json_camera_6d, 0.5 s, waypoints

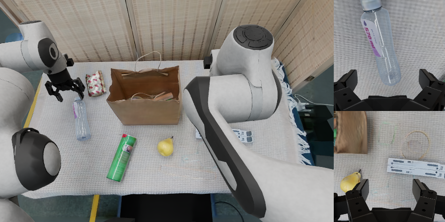R 154 -32 638, 0 31 95, 100 -3 1, 61. L -431 -56 833, 5 72 69, 99 -12 5, 85. Camera 903, 0 -40 -91
{"right": {"position": [0.154, -0.032, 0.638], "rotation": [-0.031, -0.950, 0.311, 1.000, -0.031, 0.006], "gripper": 0.061}, "left": {"position": [-0.431, -0.056, 0.833], "rotation": [-0.125, -0.679, 0.723, 0.991, -0.125, 0.054], "gripper": 0.085}}

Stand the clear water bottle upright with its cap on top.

{"right": {"position": [0.154, -0.031, 0.638], "rotation": [-0.031, -0.950, 0.311, 1.000, -0.030, 0.007], "gripper": 0.061}, "left": {"position": [-0.453, -0.042, 0.861], "rotation": [-0.245, -0.631, 0.736, 0.963, -0.244, 0.112], "gripper": 0.085}}
